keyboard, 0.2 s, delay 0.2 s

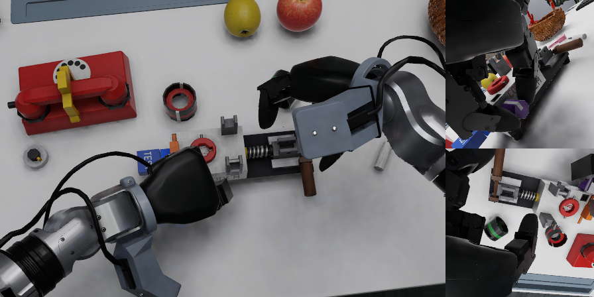R 87 637 238, -23 86 -46, -74 15 65, 77, tips -1 36 130, -3 125 125, -41 42 60. L -44 729 194, -3 93 37, -99 2 -14, 18, tips 7 -71 118, 3 -103 124, -40 -49 61. Camera 776, 0 94 34, 100 0 0

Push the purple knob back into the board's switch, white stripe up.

R> z6 L> x4
